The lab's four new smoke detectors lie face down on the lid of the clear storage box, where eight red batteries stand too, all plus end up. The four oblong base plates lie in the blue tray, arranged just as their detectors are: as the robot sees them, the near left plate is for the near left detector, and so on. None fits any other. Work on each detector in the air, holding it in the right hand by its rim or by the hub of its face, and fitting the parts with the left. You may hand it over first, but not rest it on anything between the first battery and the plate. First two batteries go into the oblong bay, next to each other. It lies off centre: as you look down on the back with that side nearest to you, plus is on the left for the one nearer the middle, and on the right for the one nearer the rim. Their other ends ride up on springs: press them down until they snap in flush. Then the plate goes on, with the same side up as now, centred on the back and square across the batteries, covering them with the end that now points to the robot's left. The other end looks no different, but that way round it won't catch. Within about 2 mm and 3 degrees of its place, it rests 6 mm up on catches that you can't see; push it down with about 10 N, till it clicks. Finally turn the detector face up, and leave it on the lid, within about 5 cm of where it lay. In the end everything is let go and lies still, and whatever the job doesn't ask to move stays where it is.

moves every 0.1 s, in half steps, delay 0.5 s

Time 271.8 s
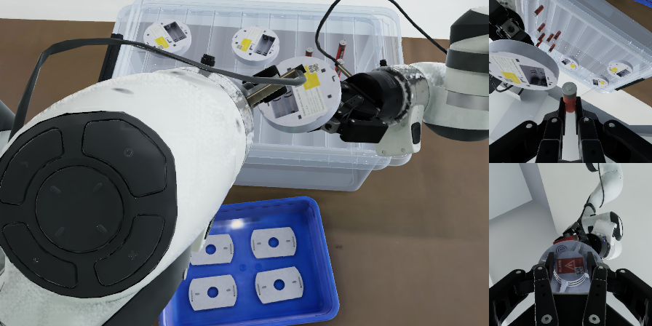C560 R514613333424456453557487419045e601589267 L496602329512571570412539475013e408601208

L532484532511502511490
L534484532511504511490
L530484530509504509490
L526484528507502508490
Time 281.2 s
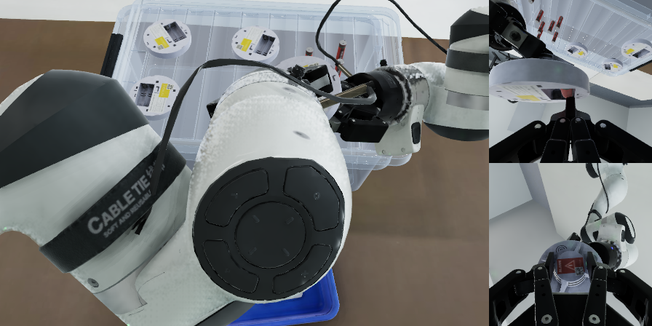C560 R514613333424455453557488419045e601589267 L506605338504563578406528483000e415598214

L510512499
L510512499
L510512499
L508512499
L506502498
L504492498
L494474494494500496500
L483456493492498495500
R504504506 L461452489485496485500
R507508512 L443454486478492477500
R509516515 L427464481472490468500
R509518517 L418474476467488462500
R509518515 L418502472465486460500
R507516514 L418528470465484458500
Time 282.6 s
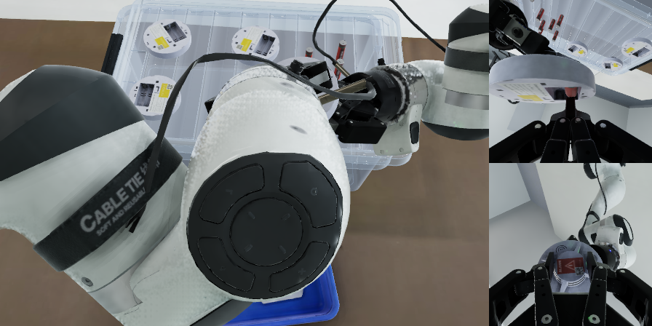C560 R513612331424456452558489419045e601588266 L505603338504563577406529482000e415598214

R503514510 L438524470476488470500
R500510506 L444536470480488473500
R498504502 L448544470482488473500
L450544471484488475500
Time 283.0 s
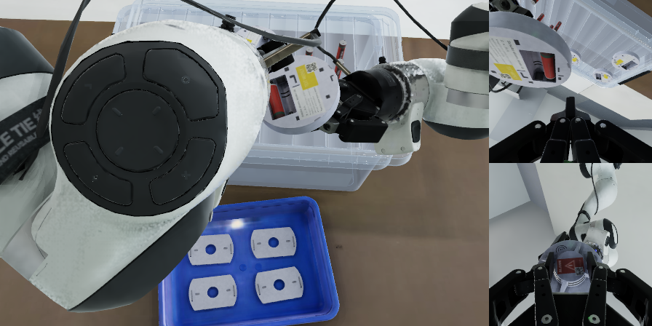C560 R514611332424456452558489419045e601588266 L496601338510572568412539472000e409597215

R498498496 L463548492482486471536
R498496496 L479548509480484467536
R500496496 L489532515484488471535
R498496496 L506526530482488471522
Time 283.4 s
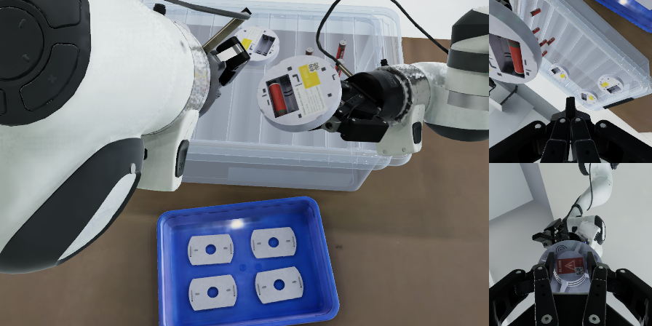C560 R514613333423455454557487419045e601588267 L489611337518581556422546458000e402596215

R498496496 L523522543480488471508
R500496496 L534520552478488471500
R500498496 L540522563478488471500
R500498496 L543522571476488470500
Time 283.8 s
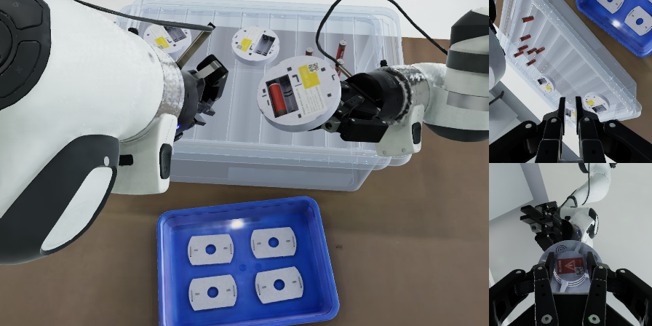C560 R514614333423455454557486419045e601589267 L485622338524585548431549447027e400596215

R500498496 L541516571478490471500
R500498496 L543512573476488470500
L545508575476488470500
L543504573478488469500
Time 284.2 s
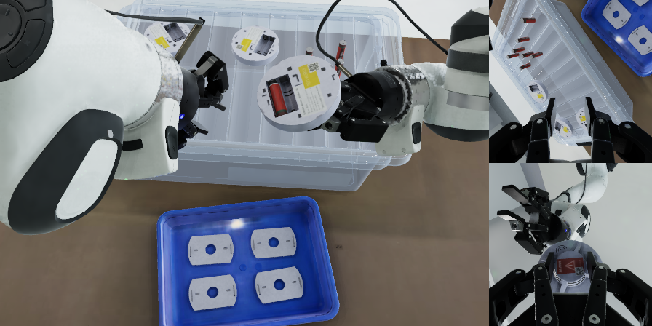C560 R514613334423455454557487419045e601589267 L488629343529586542440551438036e401594219

L545504577478488469500
L546506581478486469500
L546502579480488471500
L546504581478488471500
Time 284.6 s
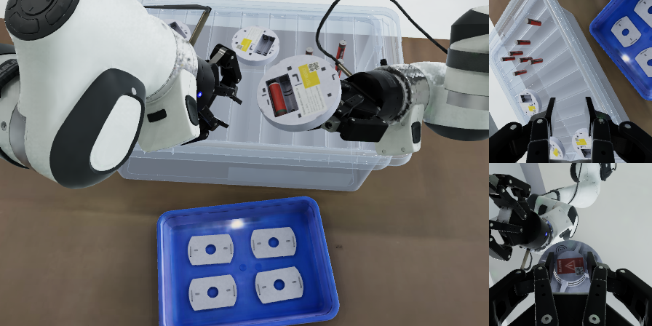C560 R514613333424455453557488419045e601589267 L494639352537587533450549428036e404589231

L548504583478488469500
L546502583480488469500
L548504587480488469500
L548504589480488469500
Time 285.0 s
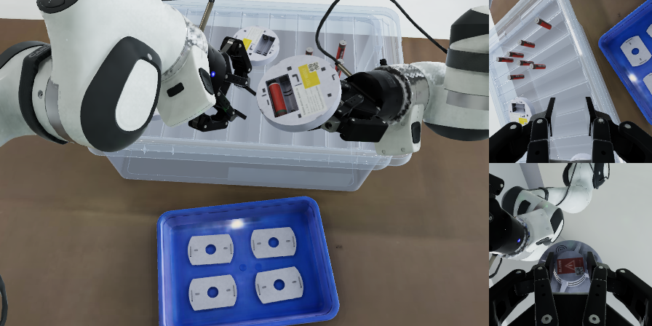C560 R514613333424455453557488419045e601589267 L500646361545586525461544419036e407586244

L548500587480490469500
L548504589480490469500
L548508589480488467500
L544502581484490471500
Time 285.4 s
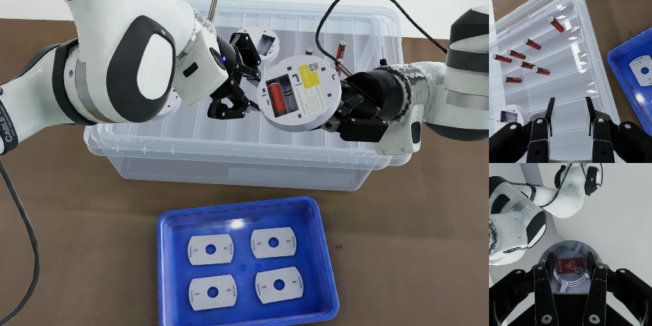C560 R514613333424455453557488419045e601589267 L507655371555582517474536410036e411585260

L539506571482492469500
L534504560484492469500
L526498550486494473500
L519494541488496475500
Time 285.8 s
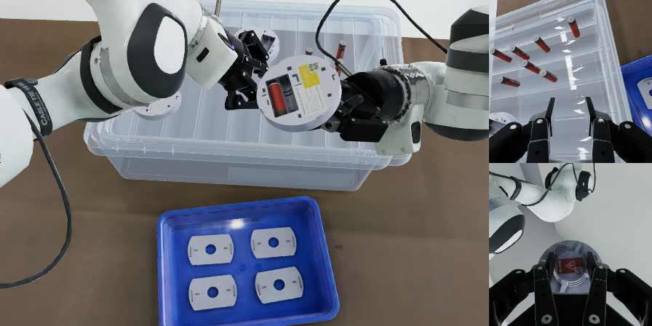C560 R514613333424455453557488419045e601589267 L512662378562578510484526405036e413586272

L512486535490496477500
L510478531495498478500
L506472530497500480500
L504468530499500482500
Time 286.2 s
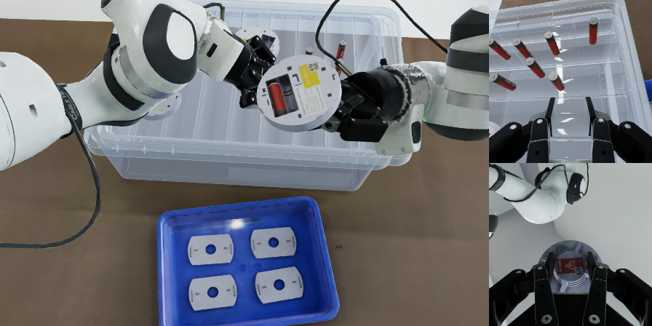C560 R514613333424455453557488419045e601589267 L518672385571570504494511401036e416590284

L500462530501502484500
L500462530503502484500
L500464532501502482500
L502466532501502482500
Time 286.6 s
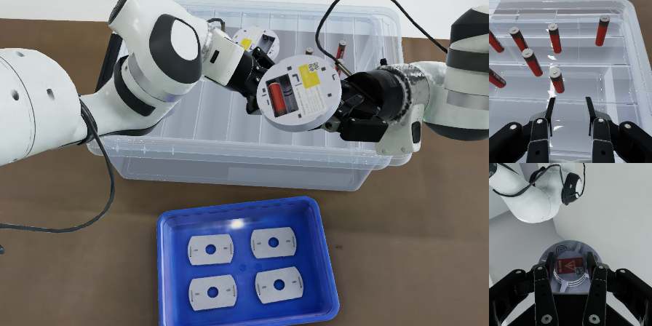C560 R514613333424455453557488419045e601589267 L521677385575566501499502400036e418592289

L500462532503502484500
L498458534507502485500
L498456532509504489500
L498456532509504489500
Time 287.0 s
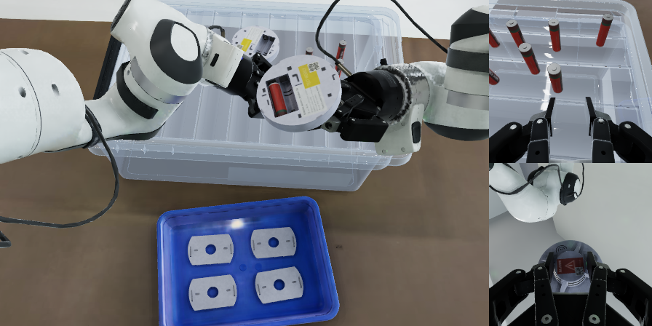C560 R514613333424455453557488419045e601589267 L521679385577564499501498400036e418593291

L498456532511504489500
L498456532511504489500
L496462528509504491500
L497472518506502494500
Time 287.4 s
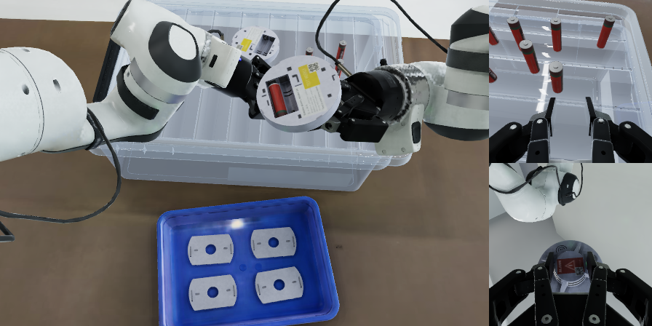C560 R514613333424456453557488419045e601589267 L522680385579562498502495400036e418594292

L499484508
L502496500
L502502496
L502502496
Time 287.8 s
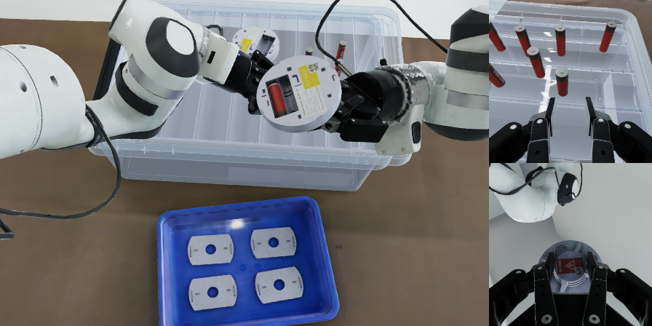C560 R514613333424456453557488419045e601589267 L522677387580560499501497400036e418594292

L502502496
L502502496
L502502496
hold
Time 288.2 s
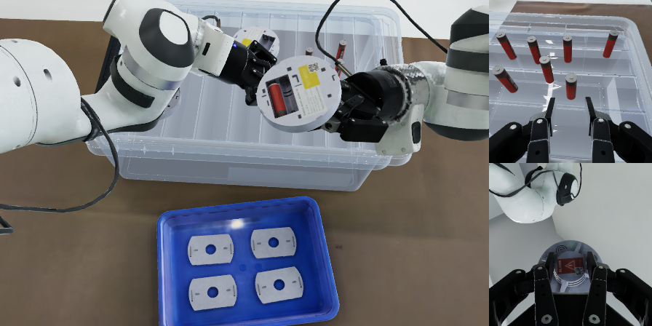C560 R514613333424456453557488419045e601589267 L521674389582558500500499400036e417594292

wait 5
L502504500
L506508500
L516514501
L524520502
L528520504
L530520506
L527512510
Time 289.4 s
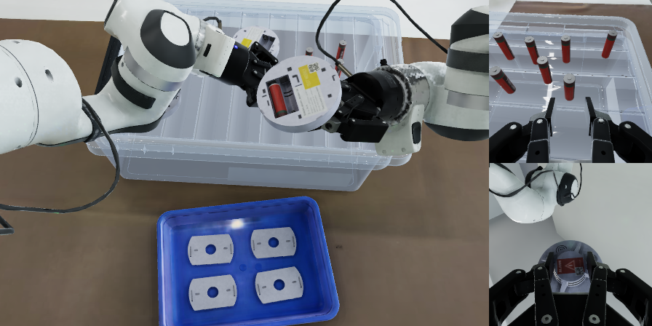C560 R514613333424456453557488419045e601589267 L522675389582558499500499400036e417594293

L523506512
L515500515502500500492
L511496515502500500492
L509494515502500500492
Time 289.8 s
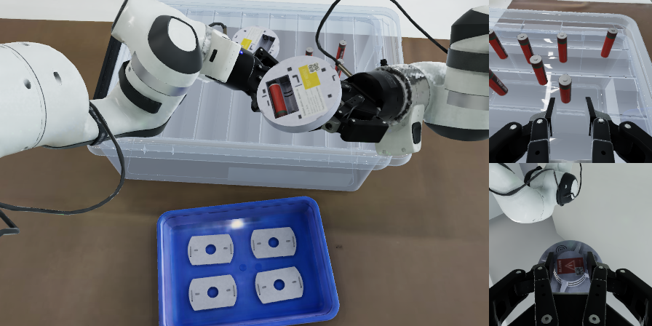C560 R514613333424456453557488419045e601588267 L524678388581558499500498400036e418595293

L507494514
L507496514
L507496512
L507498512
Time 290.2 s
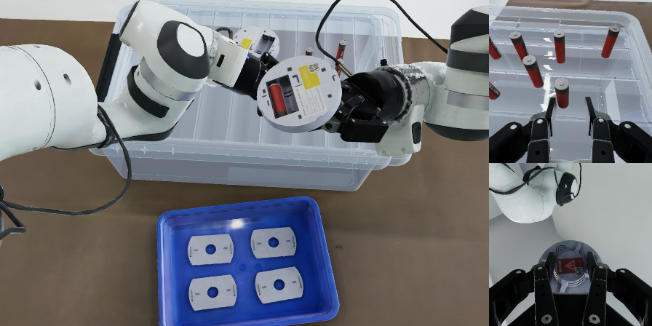C560 R514613333424456453557488419045e601588267 L527680387581558498499498400032e419595295

L505500508
L502502504
hold
hold
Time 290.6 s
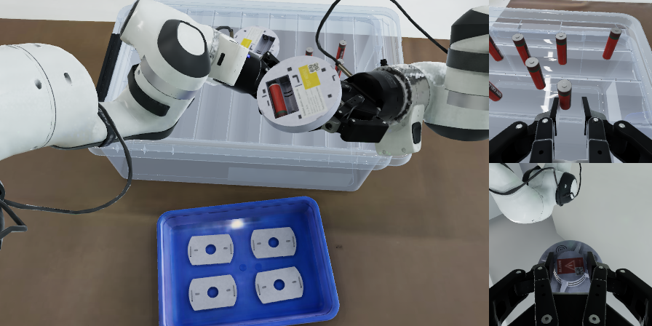C560 R514613333424456453557488419045e601588267 L527679388582558499500498400028e420596295

hold
L496500498500498500472
L498500498500498500472
L498500498500498500473
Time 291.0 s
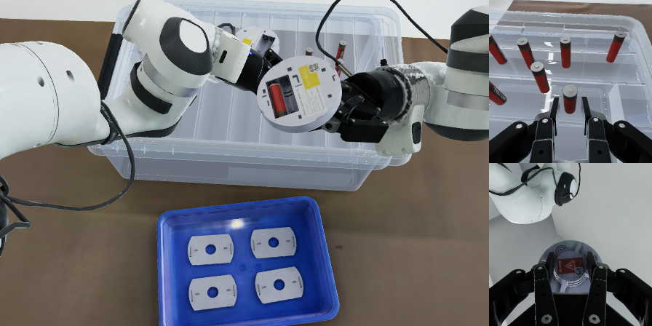C560 R514613333424456453557488419045e601588267 L528679389582558499499499400028e420596296

L498500496498498500487
L498500496498500500487
L496500496498500500487
L496500496
